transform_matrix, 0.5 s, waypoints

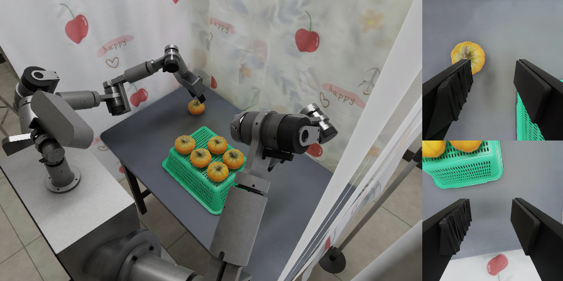R 499 -187 236, 4 21 -98, 99 -15 1, 47. L 600 309 150, 36 -5 -93, -4 -100 4, 46. Camera -75 -477 1065, 45 47 -76, 72 -69 0
right matrix: 0.144 0.989 0.042 0.499 0.966 -0.149 0.210 -0.187 0.214 0.011 -0.977 0.236; gripper: 0.047
left matrix: 0.934 -0.040 0.355 0.600 -0.023 -0.998 -0.050 0.309 0.356 0.039 -0.934 0.150; gripper: 0.046

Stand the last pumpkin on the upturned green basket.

right matrix: 0.144 0.989 0.042 0.499 0.966 -0.150 0.210 -0.187 0.214 0.011 -0.977 0.236; gripper: 0.046
left matrix: 0.924 -0.057 0.378 0.626 -0.050 -0.998 -0.028 0.364 0.379 0.007 -0.925 0.137
